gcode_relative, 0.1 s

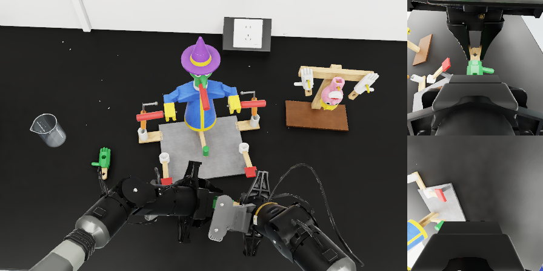R 359 -102 107, 48 17 -86, -87 17 -45, 16. L 374 -42 97, 17 -74 -66, -90 16 -41, 45. Camera 135 -4 824, 49 -2 -87, -3 -100 1

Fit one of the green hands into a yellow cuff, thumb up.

T1 G91 G1 X0.0 Y0.0 Z0.0 A0.0 B0.0 C0.0 S0.0
T2 G91 G1 X0.3 Y-0.5 Z0.1 A0.0 B0.0 C0.0 S40.2
